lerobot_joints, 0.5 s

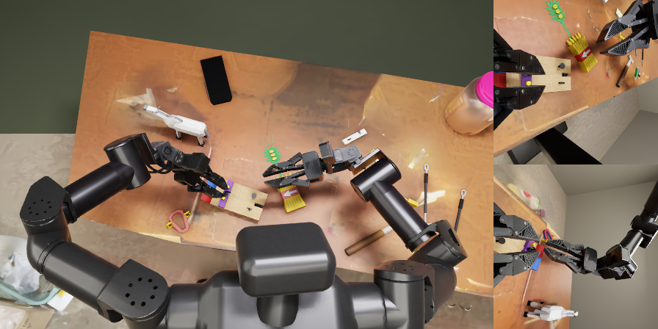R joints -24 -41 43 -89 -30 -7 68, 362 -19 169, -17 95 -26, 98 17 -1, 18. L joints -70 61 -98 -100 31 -4 -56, 339 120 117, -25 -65 -72, -93 36 0, 18. Camera 13 58 1315, 32 -1 -95, -1 -100 1
{"right_j1.pos": -24.2, "right_j2.pos": -40.5, "right_j3.pos": 42.5, "right_j4.pos": -88.5, "right_j5.pos": -30.1, "right_j6.pos": -6.7, "right_j7.pos": 68.3, "right_grip.pos": 18, "left_j1.pos": -70.2, "left_j2.pos": 61.5, "left_j3.pos": -97.6, "left_j4.pos": -99.6, "left_j5.pos": 30.6, "left_j6.pos": -3.9, "left_j7.pos": -55.9, "left_grip.pos": 17}

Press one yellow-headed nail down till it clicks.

{"right_j1.pos": -24.2, "right_j2.pos": -40.5, "right_j3.pos": 42.5, "right_j4.pos": -88.5, "right_j5.pos": -30.1, "right_j6.pos": -6.7, "right_j7.pos": 68.3, "right_grip.pos": 18, "left_j1.pos": -75.5, "left_j2.pos": 52.1, "left_j3.pos": -98.7, "left_j4.pos": -94.2, "left_j5.pos": 21.4, "left_j6.pos": -6.7, "left_j7.pos": -66.9, "left_grip.pos": 18}
